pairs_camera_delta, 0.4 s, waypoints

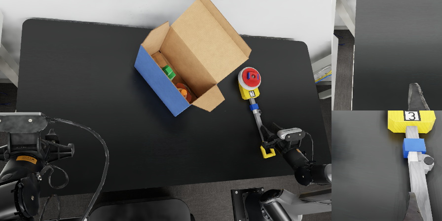R 394 66 947, -33 -65 69, 94 -17 29, 44. L -270 54 536, -24 -34 91, 97 1 26, 35. Camera 850, 25 -24 -94

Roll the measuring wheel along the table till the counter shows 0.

R: position x=-2 y=+1 z=-3 rotation rx=+0.6 ry=-1.1 rz=-0.2 grip=+1 | L: position x=-1 y=-1 z=-3 rotation rx=+0.6 ry=-0.1 rz=-0.2 grip=+1
